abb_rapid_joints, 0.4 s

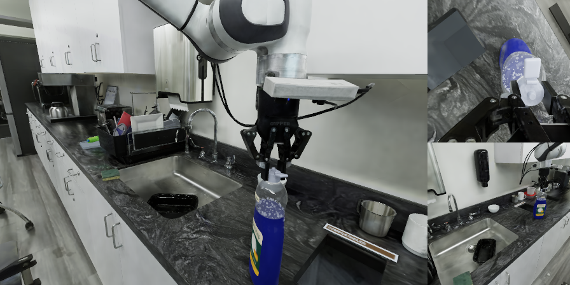R joints -10 22 -16 -95 -1 115 -80, 593 -279 261, -6 -8 -100, -82 57 0, 30. Camera 231 -472 437, 68 68 -28, 72 -70 3
MoveAbsJ [-9.8,22.2,-15.5,-95.2,-0.6,115.2,-79.6], vmax, fine, tool0;
g_MoveTo 30.1;

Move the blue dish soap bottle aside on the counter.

MoveAbsJ [-9.7,22.7,-15.5,-95.4,-0.2,115.4,-79.7], vmax, fine, tool0;
g_MoveTo 60.2;
